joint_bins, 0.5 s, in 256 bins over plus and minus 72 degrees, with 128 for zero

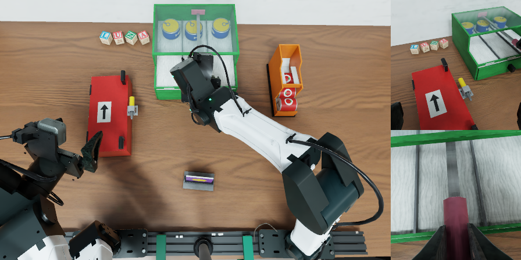R joints 40 113 81 -18 26 29, 442 12 135, 72 0 -69, 1 -100 0, 19. L joints 38 38 35 -30 52 27, 247 279 260, 89 -29 -34, -30 -95 1, 94. Camera 72 39 785, 32 -2 -95, 0 -100 3

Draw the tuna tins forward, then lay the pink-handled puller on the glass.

128 128 126 130 128 128 0 128 128 128 128 128 128 255
